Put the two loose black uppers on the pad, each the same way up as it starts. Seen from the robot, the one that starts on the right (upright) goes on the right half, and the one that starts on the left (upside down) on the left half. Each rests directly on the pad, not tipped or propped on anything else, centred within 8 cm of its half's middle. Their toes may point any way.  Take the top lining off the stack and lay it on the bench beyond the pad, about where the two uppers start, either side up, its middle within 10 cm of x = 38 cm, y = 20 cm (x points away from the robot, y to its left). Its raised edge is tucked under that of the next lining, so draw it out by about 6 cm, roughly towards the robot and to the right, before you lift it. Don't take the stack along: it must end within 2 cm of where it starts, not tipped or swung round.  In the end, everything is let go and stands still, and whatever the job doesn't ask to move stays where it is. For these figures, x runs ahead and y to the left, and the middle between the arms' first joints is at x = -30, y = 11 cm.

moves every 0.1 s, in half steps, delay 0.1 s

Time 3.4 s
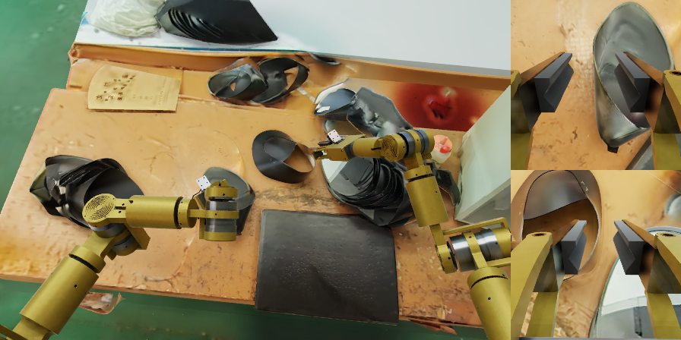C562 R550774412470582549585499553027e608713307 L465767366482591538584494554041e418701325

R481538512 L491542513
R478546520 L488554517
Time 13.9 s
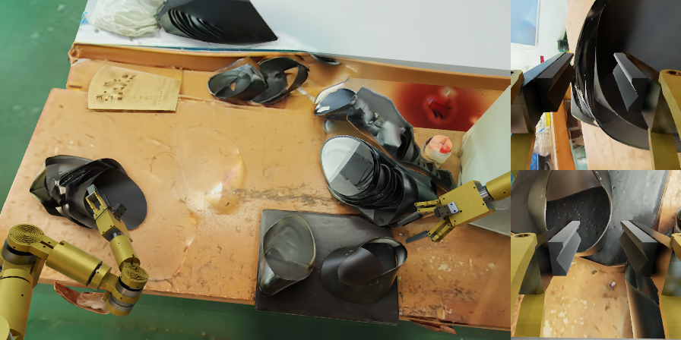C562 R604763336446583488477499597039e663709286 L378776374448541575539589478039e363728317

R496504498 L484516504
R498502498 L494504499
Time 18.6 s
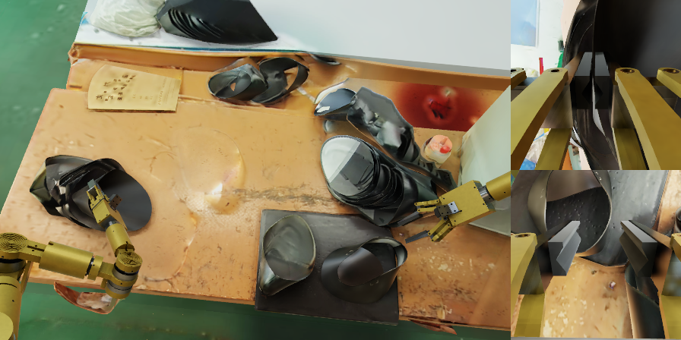C562 R604763336446583488477499597039e663709286 L374784384449541575538590477003e358729314

R496504498 L561500488
R496502496 L553486488e542520500
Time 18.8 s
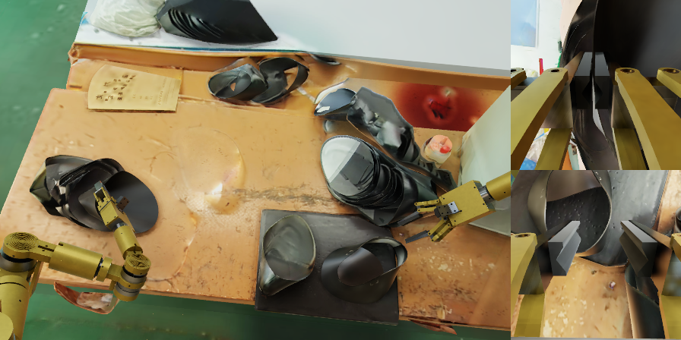C562 R604763336446583488477499597039e663709286 L381784382449541575538590477003e364731315

R496502496 L547472489e536514500
R496504498 L529448493
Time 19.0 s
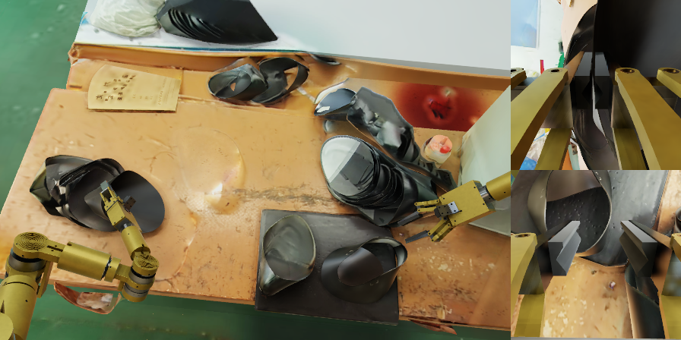C562 R604763336446583488477499597039e663709286 L386780381448541575538590477003e368732315

R498504498 L518426498
R498502498 L508436501
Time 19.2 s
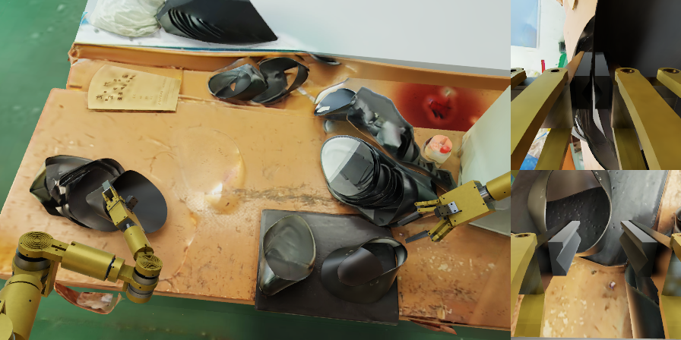C562 R604763336446583488477499597039e663709286 L387773380448541575537590477003e369731317

R496502498 L506460501
R496502496 L502480502
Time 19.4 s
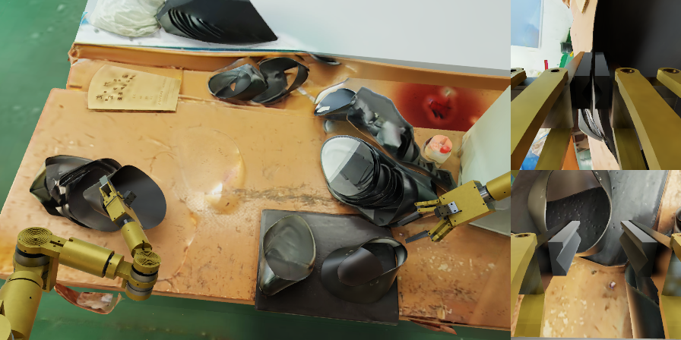C562 R604763336446583488477499597039e663709286 L387769380448541575538590477003e370729318

R496504496 L502494502e500506496
R498504498 Le499508494
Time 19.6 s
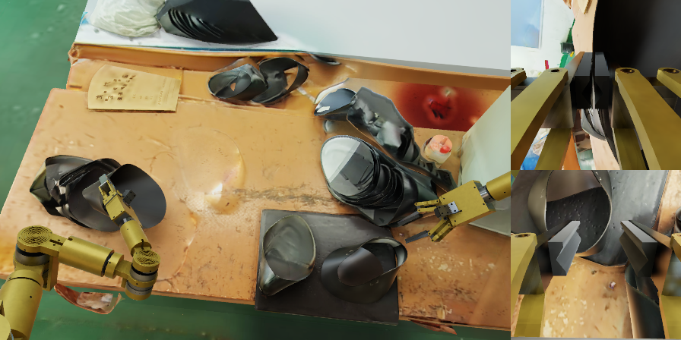C562 R604763336446583488477499597039e663709286 L388767381449541576538590477003e370729318

R496504498
R496504498
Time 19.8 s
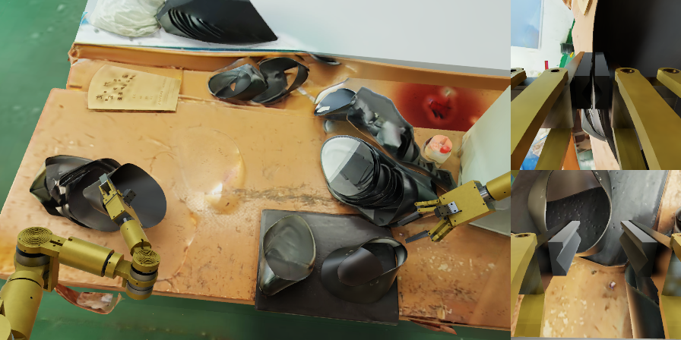C562 R604763336446583488477499597039e663709286 L388768381449541575538589477003e370730318

R496502496
R498502496
R498504498
R496504498
R496502498
R496502498
R496502498
R496504496
R496504496 L513500505500504500498
L525498507500506500498
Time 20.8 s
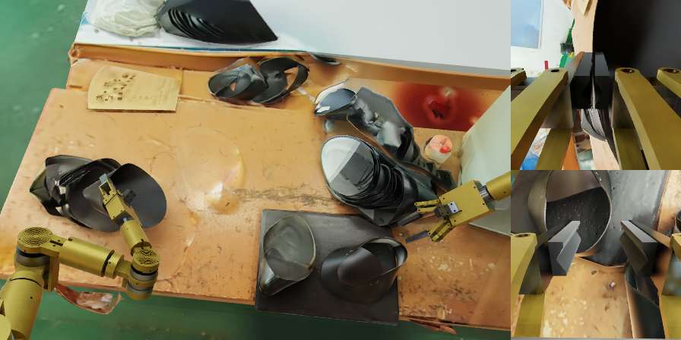C562 R604763336446583488477499597039e663709286 L389768381450541576538589477003e370730318

L554496517500512500498
L581494524500520500498
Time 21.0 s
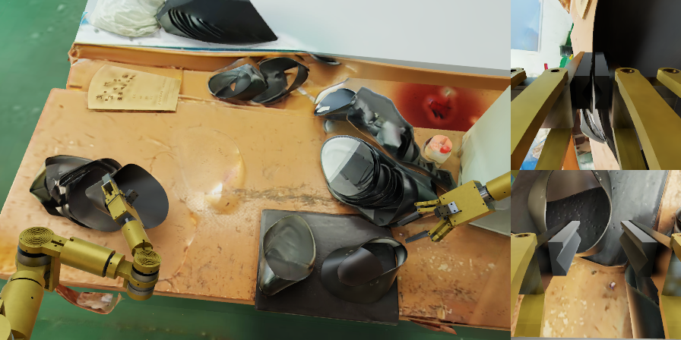C562 R604763336446583488478499597039e663709286 L393768382452542577537589475003e372729318

L606492531500526500498
L620490536502528500498e543496510
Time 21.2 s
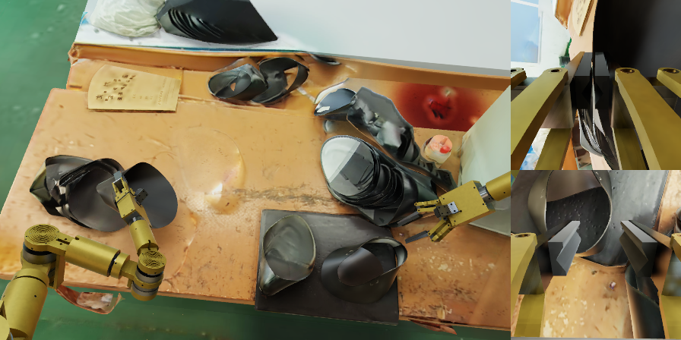C562 R604763336446583488478499597039e663710286 L404768385460542581534589471003e376729319

L627488539502530500498e541494508
L630492537500530498498
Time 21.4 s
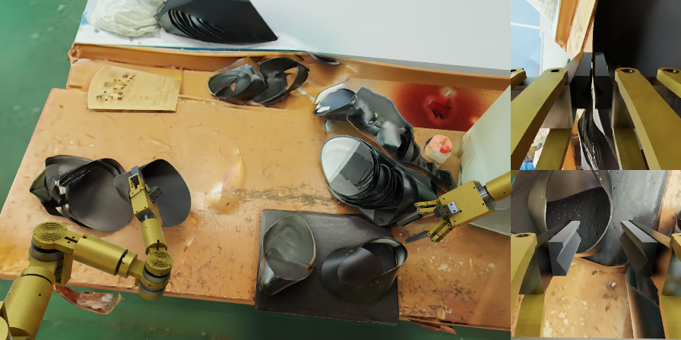C562 R604763336446583488478499597039e663710286 L418767389470542586531589467003e381728321

L629490539500530498498
L625488539502530500498
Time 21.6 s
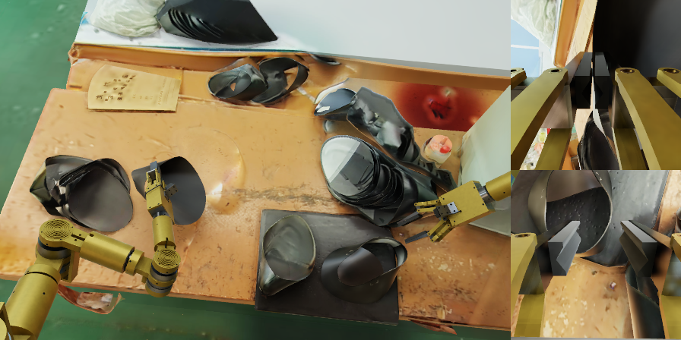C562 R604763336446583488478499597039e663710286 L432766393480542589527589464003e384726322

L623490545502530500498
L622494548502530500498
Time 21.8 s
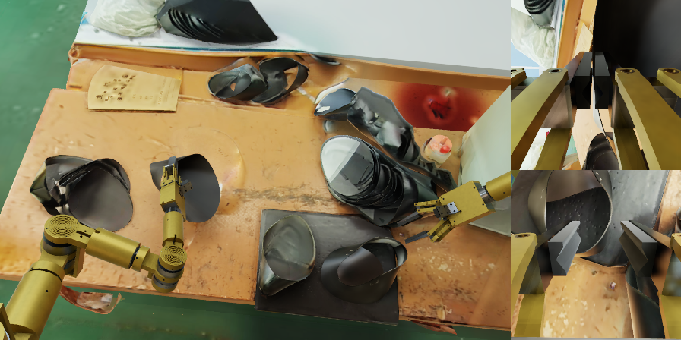C562 R604763336446583488478499597039e663710286 L445766398490542590523589461003e388723324

L618498556502530500498
L615506560500530500498
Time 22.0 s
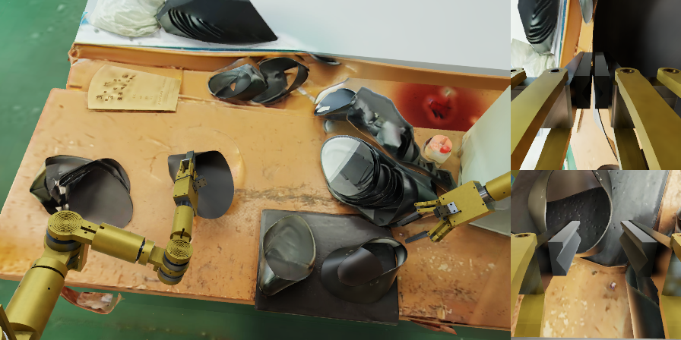C562 R604763336446583488478499597039e663710286 L459766403501541591518589459003e390721325

L608508569502530500498
L604512576502530500498
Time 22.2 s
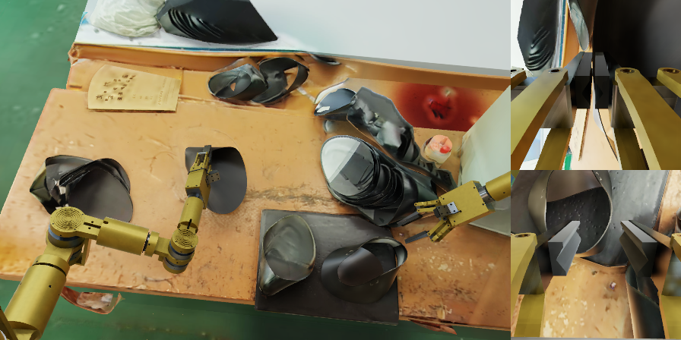C562 R604763336446583488478499597039e663710286 L471768410512542590513589457003e392718326

L596518576500528502498
L594520575502528500498
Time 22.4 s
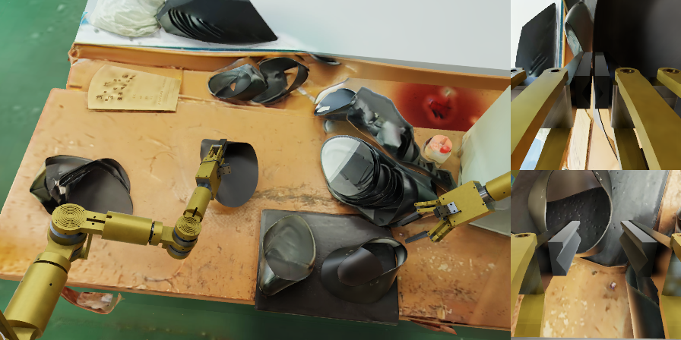C562 R604763336446583488478499597039e663710286 L482770418522542588508589455003e394716327

L570534557502520500498
L546550539502514502498
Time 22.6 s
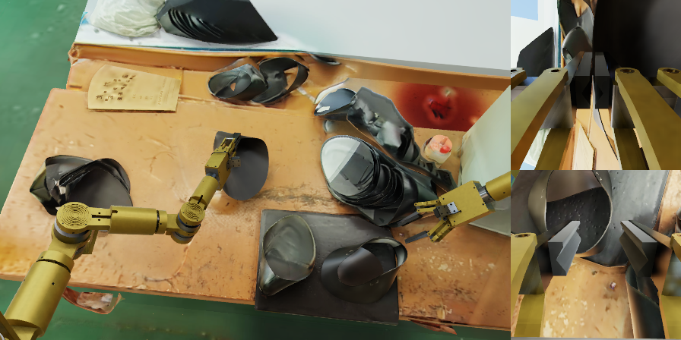C562 R604763336446583488478499597039e663710286 L490773425529541586504589456003e398716326

L528556519500508500498
L509560507
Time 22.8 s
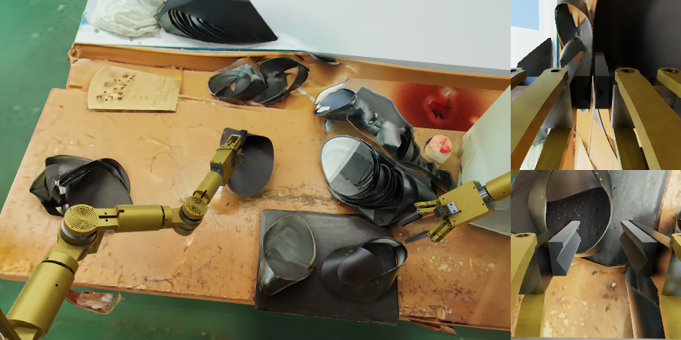C562 R604763336446583488478499597039e663710286 L493779427533541585503590456003e401718325

L504544500
L502528496
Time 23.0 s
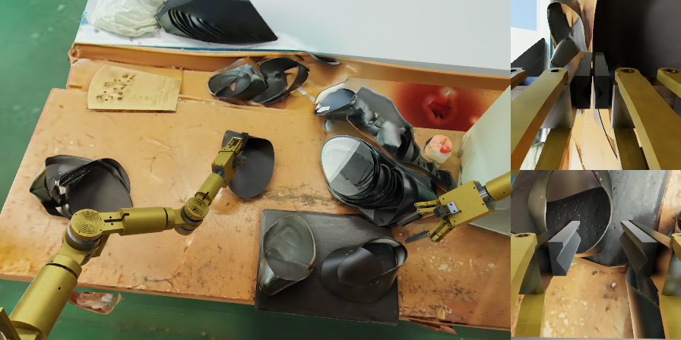C562 R604763336446583488478499597039e663710286 L494784427532541585503590456003e403720324

L502514498
L500504500
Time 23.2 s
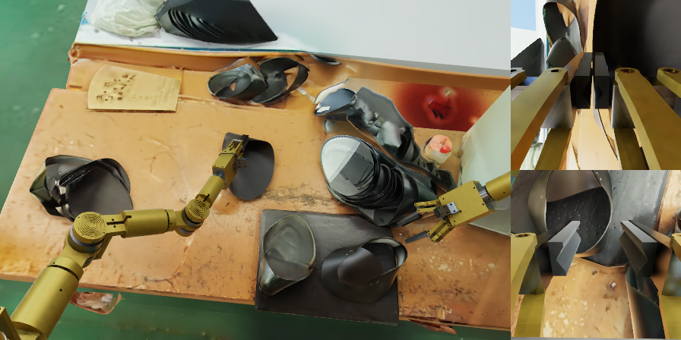C562 R604763336446583488478499597039e663710286 L494785427532541585503590456003e403721323

hold
hold
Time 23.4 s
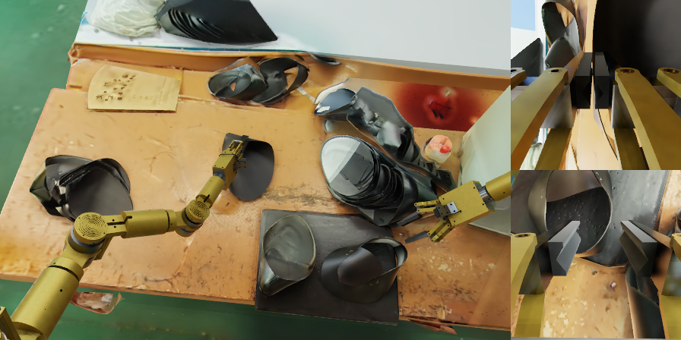C562 R604763336446583488478499597039e663710286 L494785427532541585503590456003e403721323

L500500500500500500534
L500500500500500502534
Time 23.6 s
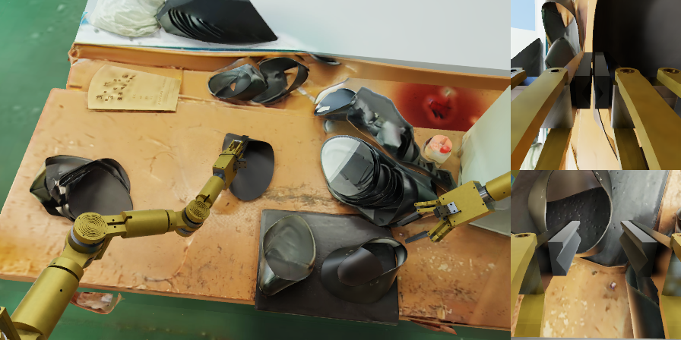C562 R604763336446583488478499597039e663710286 L494785427532541585503590456009e403721323

L500500498500500500527
L502500500500500500508
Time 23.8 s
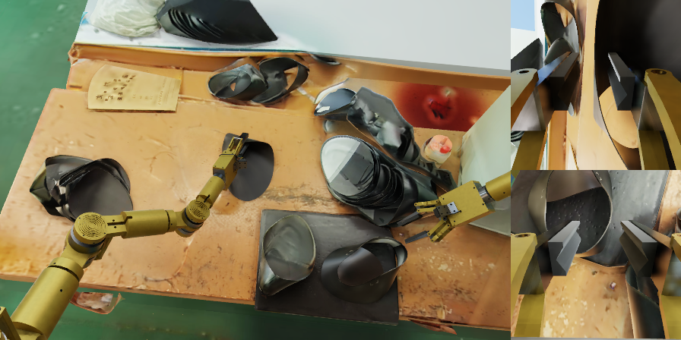C562 R604763336446583488478499597039e663710286 L494786427533541585503589455035e403721323

hold
hold
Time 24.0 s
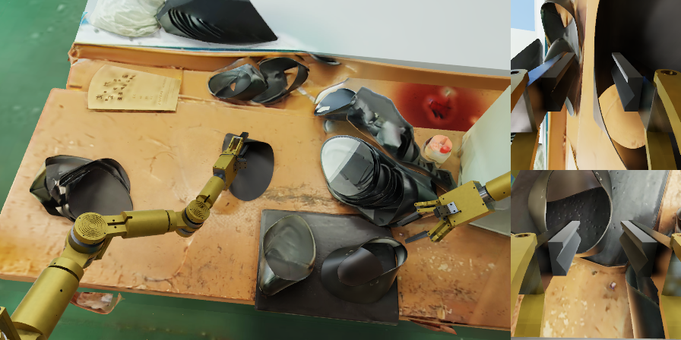C562 R604763336446583488478499597039e663710286 L494786427532541585503589455035e403721323

hold
L497494488
L492490479
L484480461
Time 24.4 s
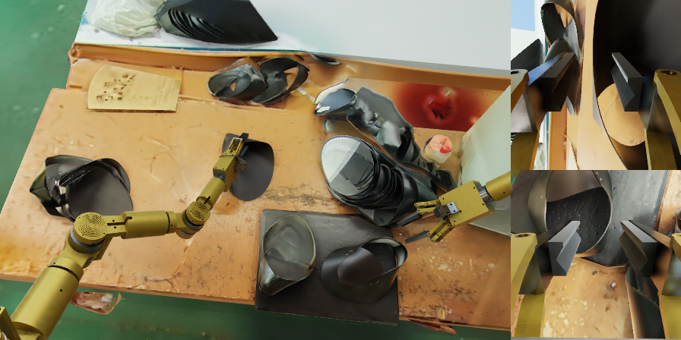C562 R604763336446583488478499597039e663710286 L494785424532542585502589455035e402721323

L474470446
L474454442
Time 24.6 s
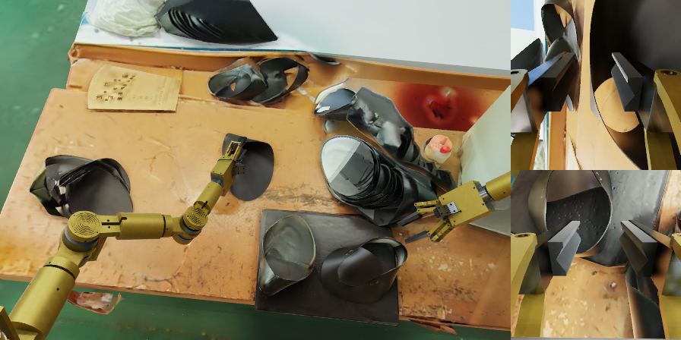C562 R604763336446583488478499597039e663710286 L492783420532542585502589455035e399721324

L474440444
L479430452
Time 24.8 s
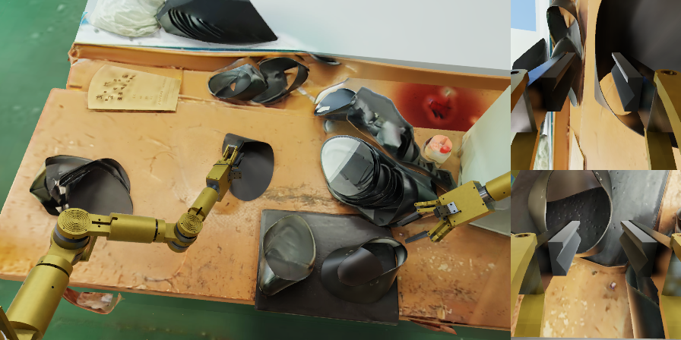C562 R604763336446583488478499597039e663710286 L489778414532542585502590456035e394719325

L482428458
L489446473
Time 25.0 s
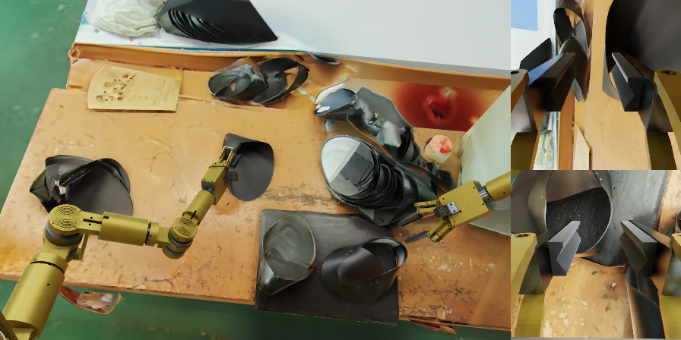C562 R604763336446583488478499597039e663710286 L487769408532542585502589455035e389717327

L494466484
L497484492
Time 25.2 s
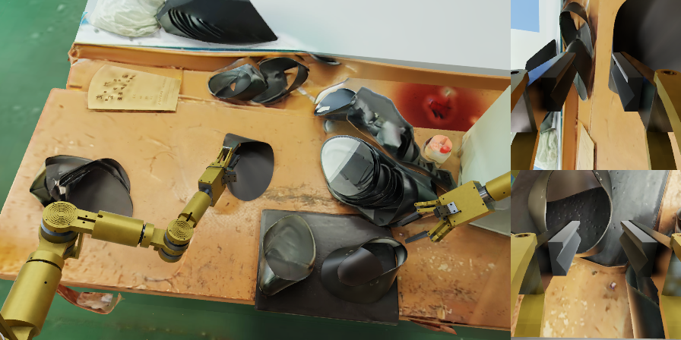C562 R604763336446583488478499597039e663710286 L487766406533542585502589455035e388715327

L500496498
hold
